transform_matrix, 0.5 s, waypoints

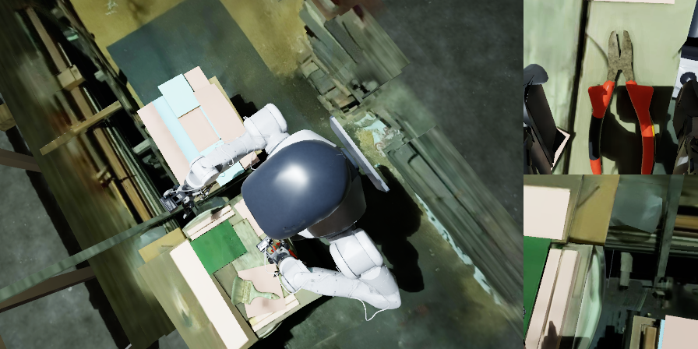R 465 -238 230, 83 13 -54, 14 -99 -3, 120. L 206 141 109, 7 -46 -88, -99 -16 0, 77. Camera 175 -4 1297, -9 -14 -99, -84 55 0
right matrix: 0.539 0.141 0.831 0.465 0.050 -0.990 0.135 -0.238 0.841 -0.031 -0.540 0.230; gripper: 0.120
left matrix: 0.140 -0.987 0.075 0.206 -0.871 -0.159 -0.465 0.141 0.471 0.000 -0.882 0.109; gripper: 0.077

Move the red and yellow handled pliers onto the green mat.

left matrix: 0.124 -0.990 0.061 0.201 -0.873 -0.138 -0.468 0.138 0.472 0.005 -0.882 0.103; gripper: 0.076
